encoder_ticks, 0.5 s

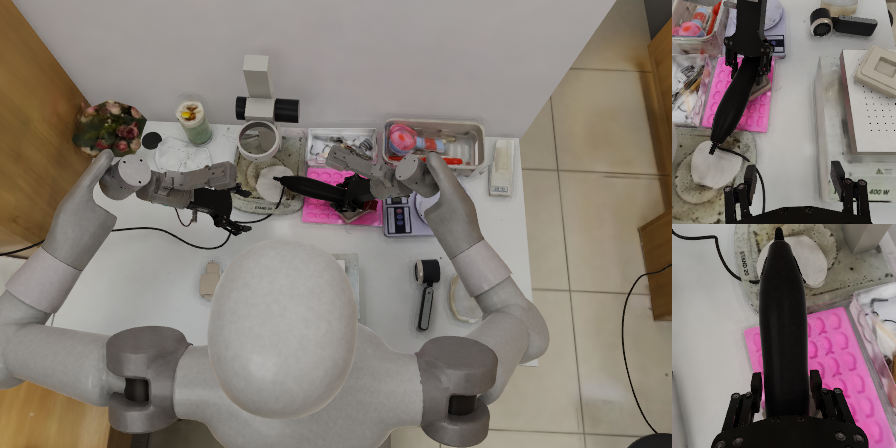R joints 34 32 -41 -90 3 40 61, 450 -47 95, 14 62 -77, 97 -24 -1, 45. L joints -28 67 31 -111 -32 30 -66, 353 152 222, 7 -71 -70, -99 -10 0, 71. Camera -46 -40 1261, 34 0 -94, 4 -100 1
2434,2417,1577,1023,2085,2506,2741,45,1727,2808,2396,784,1689,2386,1295,71

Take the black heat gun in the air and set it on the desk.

2561,2454,1476,909,2150,2519,2848,0,1727,2808,2396,784,1689,2386,1295,71
